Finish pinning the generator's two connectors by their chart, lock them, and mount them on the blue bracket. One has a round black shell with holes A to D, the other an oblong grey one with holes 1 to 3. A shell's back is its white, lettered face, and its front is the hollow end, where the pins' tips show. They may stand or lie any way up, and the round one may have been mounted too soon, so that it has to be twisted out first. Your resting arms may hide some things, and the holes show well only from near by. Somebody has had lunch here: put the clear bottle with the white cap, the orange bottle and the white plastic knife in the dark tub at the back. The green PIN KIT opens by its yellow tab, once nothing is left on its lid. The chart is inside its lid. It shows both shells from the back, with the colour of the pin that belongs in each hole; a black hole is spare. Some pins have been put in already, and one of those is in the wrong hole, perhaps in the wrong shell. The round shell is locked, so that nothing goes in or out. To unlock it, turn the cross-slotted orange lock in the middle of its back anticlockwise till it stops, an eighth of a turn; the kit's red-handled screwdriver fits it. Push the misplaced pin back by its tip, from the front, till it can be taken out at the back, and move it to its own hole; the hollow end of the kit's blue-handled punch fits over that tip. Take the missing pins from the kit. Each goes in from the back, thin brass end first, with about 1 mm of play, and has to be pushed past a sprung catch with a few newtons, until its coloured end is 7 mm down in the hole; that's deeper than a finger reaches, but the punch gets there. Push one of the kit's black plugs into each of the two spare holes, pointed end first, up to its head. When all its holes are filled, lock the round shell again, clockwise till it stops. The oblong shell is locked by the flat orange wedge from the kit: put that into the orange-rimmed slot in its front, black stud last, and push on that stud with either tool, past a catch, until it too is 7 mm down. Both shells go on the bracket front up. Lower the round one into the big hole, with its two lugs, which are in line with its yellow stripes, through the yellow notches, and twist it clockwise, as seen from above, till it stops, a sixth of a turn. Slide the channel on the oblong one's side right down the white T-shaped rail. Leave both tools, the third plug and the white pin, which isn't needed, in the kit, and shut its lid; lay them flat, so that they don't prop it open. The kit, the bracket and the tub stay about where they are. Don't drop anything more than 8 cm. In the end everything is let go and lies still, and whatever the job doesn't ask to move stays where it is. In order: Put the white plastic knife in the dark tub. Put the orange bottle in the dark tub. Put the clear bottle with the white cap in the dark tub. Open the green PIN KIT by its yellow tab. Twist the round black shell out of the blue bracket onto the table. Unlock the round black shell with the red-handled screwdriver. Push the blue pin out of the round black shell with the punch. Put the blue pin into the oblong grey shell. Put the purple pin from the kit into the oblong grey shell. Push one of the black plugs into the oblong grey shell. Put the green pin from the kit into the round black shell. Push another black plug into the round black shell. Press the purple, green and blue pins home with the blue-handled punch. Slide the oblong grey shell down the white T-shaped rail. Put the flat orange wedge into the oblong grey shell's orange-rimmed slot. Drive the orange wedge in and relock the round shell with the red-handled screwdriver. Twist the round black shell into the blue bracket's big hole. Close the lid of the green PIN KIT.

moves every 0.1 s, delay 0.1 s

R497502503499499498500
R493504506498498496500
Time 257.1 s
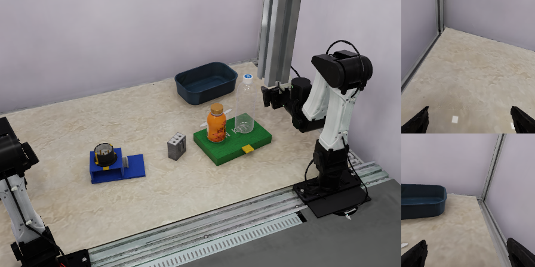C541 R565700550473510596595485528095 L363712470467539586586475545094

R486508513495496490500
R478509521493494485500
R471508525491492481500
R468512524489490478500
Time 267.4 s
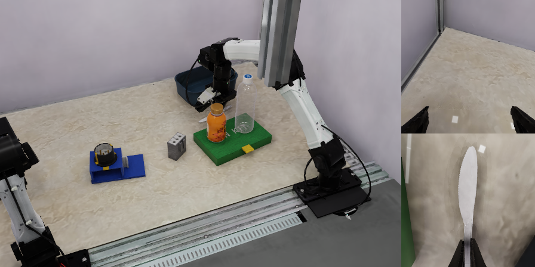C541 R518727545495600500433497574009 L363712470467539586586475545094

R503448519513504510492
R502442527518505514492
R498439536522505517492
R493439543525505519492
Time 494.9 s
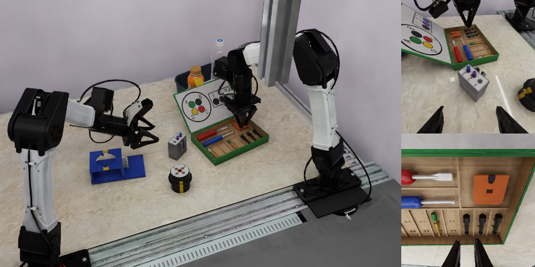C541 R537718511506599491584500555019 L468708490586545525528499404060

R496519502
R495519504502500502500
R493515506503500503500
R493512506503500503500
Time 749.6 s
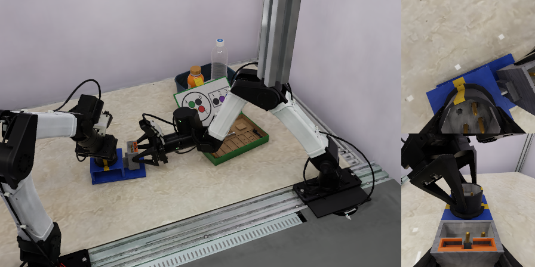C541 R449716476403517481480499598058 L431714474511586550598499480056

L503501497499518500490
L503502497499520499490
L503502496499521499490
L503502496499522499490
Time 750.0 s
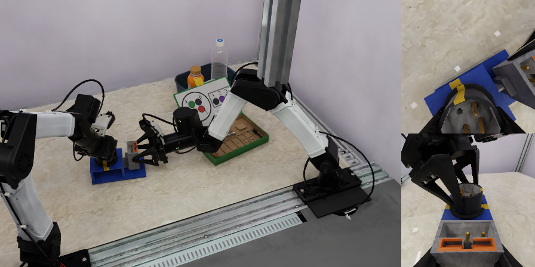C541 R449716476403517481480499598058 L432714474516586548595500468056

L503502496499522500490
L504502496498523500490
L504502496498523500490
L503502496498524500490
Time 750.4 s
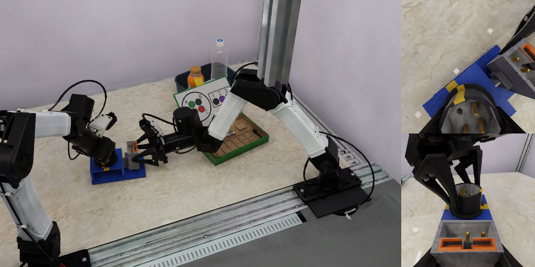C541 R449715476403517480480499598058 L432714473524586546589500454056

L503502496498524500490
L503502495498524500490
L502502495498524501490
L502502495498524500490
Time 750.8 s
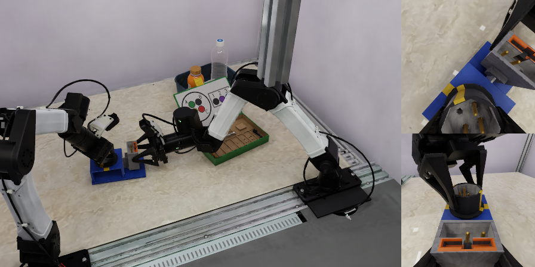C541 R449715476403517480480499598058 L432714473531586541580500440056

L502502495498524500490
L502502494497524500490
L502502494498524500490
L501502493498523500490
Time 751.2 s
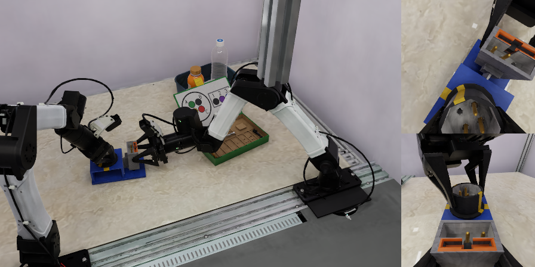C541 R449716476403517480480499598058 L432714473537586535569501427056

L501502493498523499490
L501502493498523500490
L501502493497523500490
L500502492498523500490
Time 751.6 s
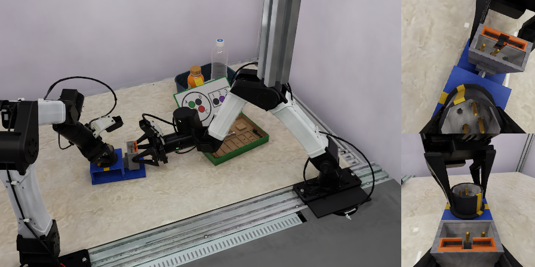C541 R449716476403517480480499598058 L432714473541586529556501417056

L500502492497523499490
L500502492497522498490
L500502494498521498490
L499502497498518498490
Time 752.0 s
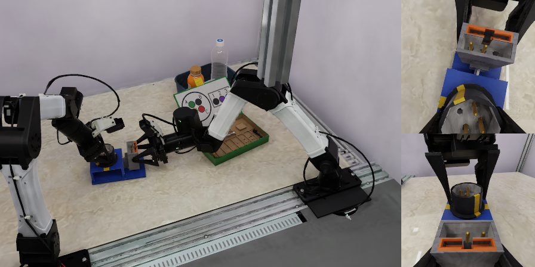C541 R449716476403517480480499598058 L432714473545587521541501409056

L499502498498514498490
L499502499498511498490
L499501499498507498490
L499501499498506498490
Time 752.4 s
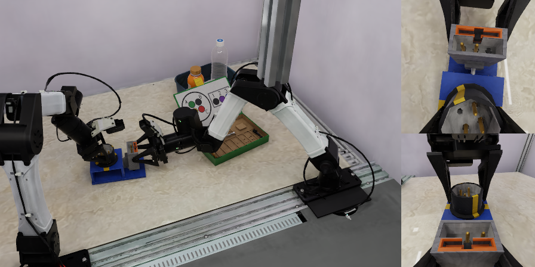C541 R449716476403517480480499598058 L432714473547587516531501405056

L499501499498505498490
L499501499498505498490
L499501499498504498490
L499501499499504498490
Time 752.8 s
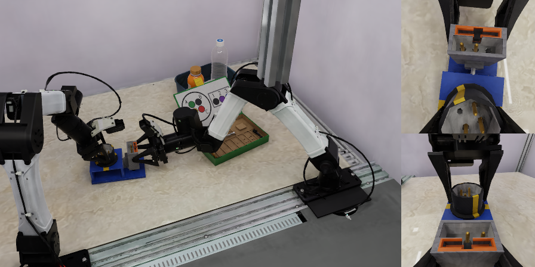C541 R449716476403517480480499598058 L432714473547587515530500405056

L499501498499503499490
L500501498
L500501498
L500501497
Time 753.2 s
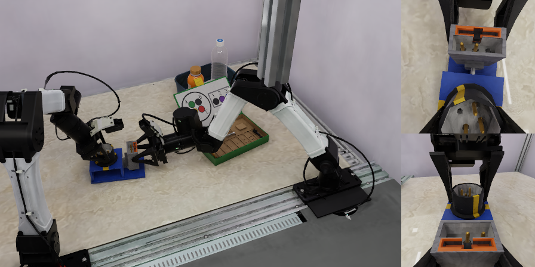C541 R449716476403517481481499598058 L432714474549586514528499404056

L500501497
L500501498
hold
R501500501500499500525 L500501498500501500524
R501500500500499500525 L500501498500501500524
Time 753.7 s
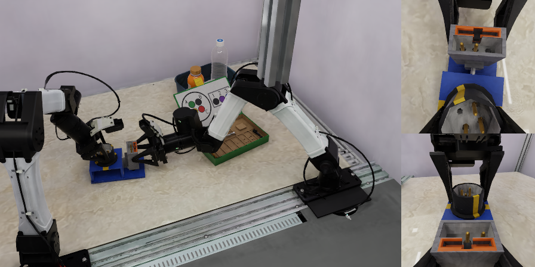C541 R449716476403517481481499598058 L432714474549586513528499404056

R501500500500499500524 L500501498500501500523
L500500501499497499500
L500500502498495499500
L500500502498494499500
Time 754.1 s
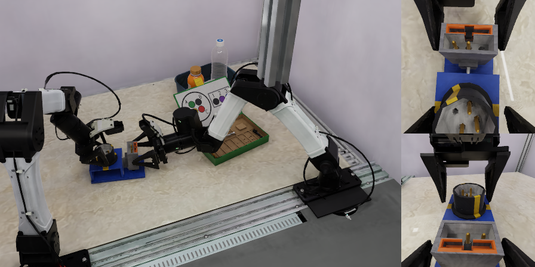C541 R449715476403517480480499598082 L432714472549586512522500402079

L500500502498495499500
L500500502499495499500
L500500502500497499500
R511496504
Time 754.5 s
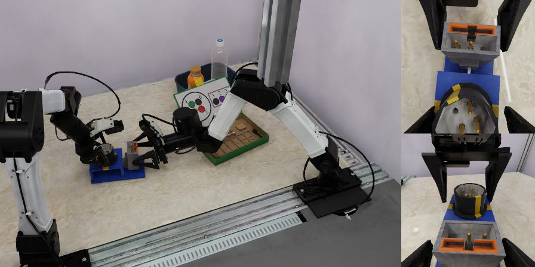C541 R449715476403517480479499598082 L432714473549586512526499403079

R522492507
R532487511500502499500 L496489499
R534471515500504501500 L491478497
R529454521500507502500 L487467496
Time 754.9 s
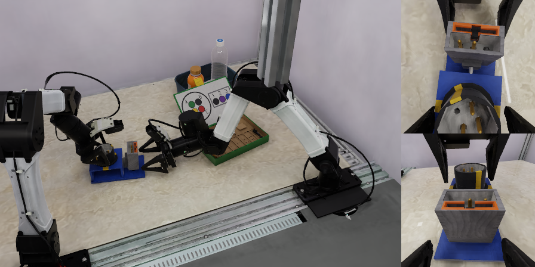C541 R456722477405524480480503598082 L431714473549586512527498404079

R526450525500510501500 L486456496
R526458531497514495500 L486449496503503500500
R527469537495518490500 L487446493503504500500
R520483530495516490500 L492458491503504500500
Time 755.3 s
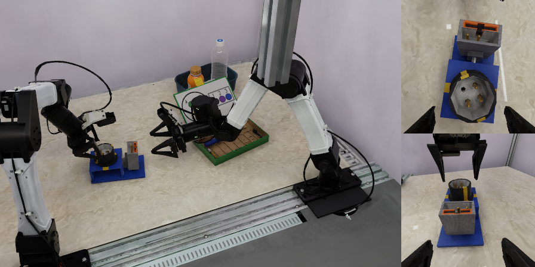C541 R464709484404523487488502599082 L426707473548587512530497405079

R522487532494518488500 L492460489502504500500
R524491533492519486500 L492460487502505500500
R521494527493517487500 L493464491502505500500
R524486533493519488500 L494466493504504500500
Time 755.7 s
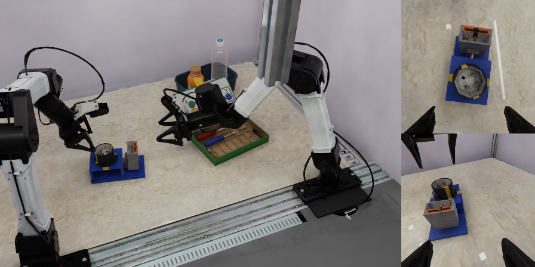C541 R469706492406533499502507600082 L423698472548587512530496405079

R524481535493520488500 L497473491502504500500
R519483529494517490500 L500478491502504500500
R520475536495519490500 L500479494504504500500
R522473537495520489500 L501483496504504500500
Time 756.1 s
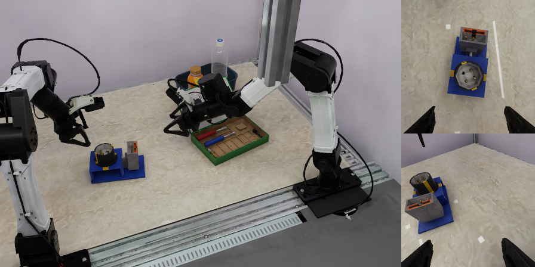C541 R476704500411545511517511598082 L421694471549587511530495405079

R519477530496517491500 L501484497504504500500
R523475533496519490482 L501484497504503500500
R526476534495521489482 L501484498505503500500
R521479528495517491487 L501486498504503500500
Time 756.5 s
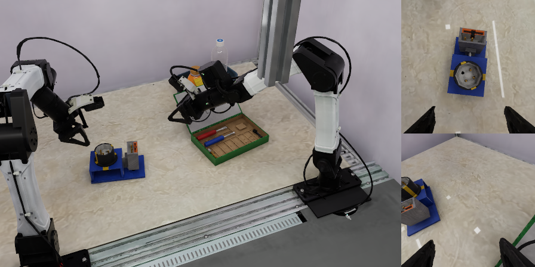C541 R480701508418554520532512594071 L421693471549587511529496404079

R525474533496520490487 L500489498504502500500
R528474534495521489488 L500494499
R524476527496517491492
R527474531496519490500 L500503500
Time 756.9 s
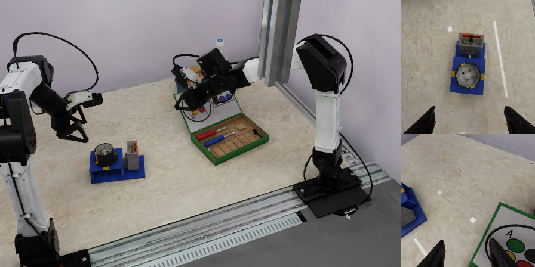C541 R485697517428563529546512588053 L421689470549586513527500404079

R531479531495520488500 L500503500
R526482525496518490500 L500503500
R528483530495519488500 L500503500
R532492531493521485500 L500503500
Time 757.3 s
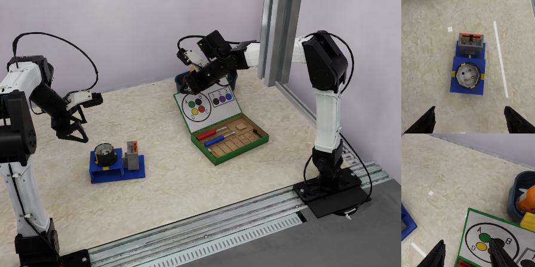C541 R490689526437569537559510580053 L421689470549586513527500404079

R527497525493518486500 L500503500
R531495528494520486500 L500503500
R532496524494519485500 L500503500
R528495522495517487500 L500503500
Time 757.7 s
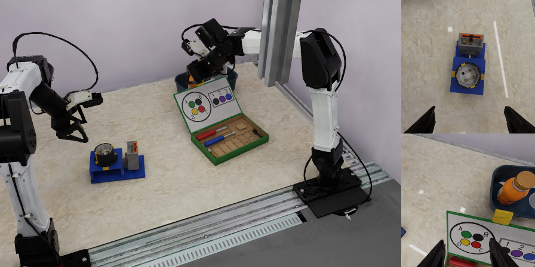C541 R495686534451576541571507570053 L421689470549586513527500404079

R526498524495516488500 L500503500
R525504521495515488500 L500503500
R521505517496513490500 L500502501
R516509514498510492500
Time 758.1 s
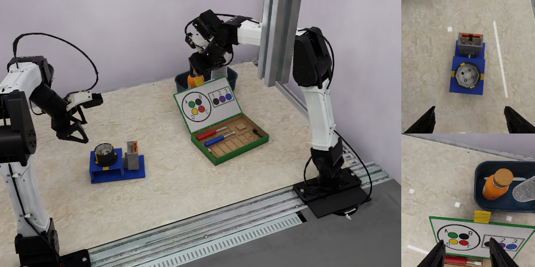C541 R499685541462582543579504562053 L421689470549586513527499404079

R513510509499508494500
R509507509500506496500
R506506511501506497500
R505505511501505498500
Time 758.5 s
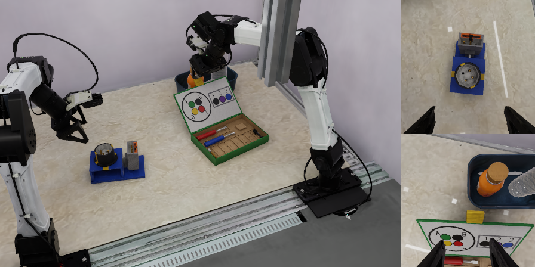C541 R501688543467585542581502559053 L421689470549586513527500404079

R504504512501505498500
R503503512502505499500
R503501511502505500500
R503498510503504500500
